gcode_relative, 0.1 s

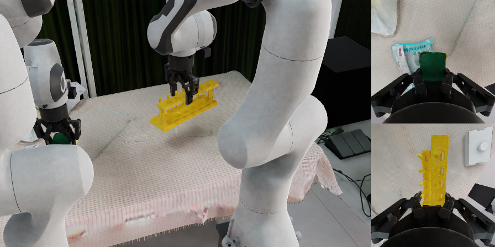R 456 -197 168, 0 0 -100, -92 -39 0, 61. L 427 186 86, 0 0 -100, -37 -93 0, 56. Camera -592 142 836, 78 -26 -57, -32 -95 1

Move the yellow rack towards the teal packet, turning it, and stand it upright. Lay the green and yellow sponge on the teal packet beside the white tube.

T1 G91 G1 X-0.1 Y14.8 Z-1.2 A0.0 B0.1 C-2.3 S21.7
T2 G91 G1 X-0.6 Y11.0 Z-5.2 A0.2 B-0.1 C2.5 S15.8
